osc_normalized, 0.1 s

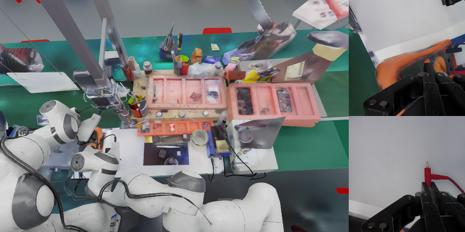R 295 309 29, 21 -13 -97, -98 -6 -20, 7. L 394 409 114, -11 -15 -98, -93 36 5, 0. Camera 75 -38 1141, 40 0 -92, -3 -100 -1

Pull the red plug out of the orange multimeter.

[-0.003, -0.001, -0.002, 0.000, 0.000, 0.000, 0.99, 0.000, 0.000, 0.000, 0.000, 0.000, 0.000, 1.00]
